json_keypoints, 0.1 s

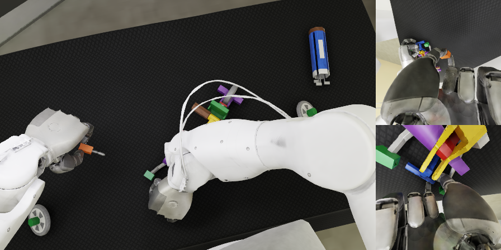R 300 82 11, 18 6 -98, 62 -78 7, 18, tips -41 -83 194, -39 -108 194, -20 -77 100, 0 -78 94, 18 -84 82. L 439 243 184, 0 0 -100, 92 -40 0, 11, tips -40 87 190, -40 106 191, -22 77 101, -3 78 96, 16 84 85. Camera 239 62 940, 25 -6 -97, -24 -97 0
{"right": {"points": [278.1, 73.9, 129.0, 288.4, 96.3, 10.0, 312.1, 66.7, 12.6], "thumb": [-40.9, -83.3, 194.1], "index": [-38.6, -108.4, 194.3], "middle": [-20.2, -77.0, 100.2], "ring": [-0.4, -78.4, 94.4], "little": [17.6, -84.4, 81.9]}, "left": {"points": [439.5, 243.5, 303.6, 453.3, 237.4, 183.6, 425.2, 249.5, 183.6], "thumb": [-39.6, 86.6, 189.7], "index": [-39.7, 106.0, 190.7], "middle": [-22.1, 76.9, 101.4], "ring": [-3.4, 78.3, 96.2], "little": [16.0, 83.7, 84.9]}}

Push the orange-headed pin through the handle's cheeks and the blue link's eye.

{"right": {"points": [278.2, 73.6, 128.4, 288.7, 95.9, 9.5, 312.0, 66.9, 12.0], "thumb": [-40.7, -84.0, 193.8], "index": [-38.5, -108.0, 194.1], "ring": [-0.5, -78.4, 94.3], "little": [17.7, -84.3, 82.0]}, "left": {"points": [439.7, 243.5, 303.5, 448.6, 239.5, 183.4, 430.2, 247.5, 183.5], "thumb": [-39.6, 86.5, 189.7], "ring": [-3.5, 78.4, 96.0]}}
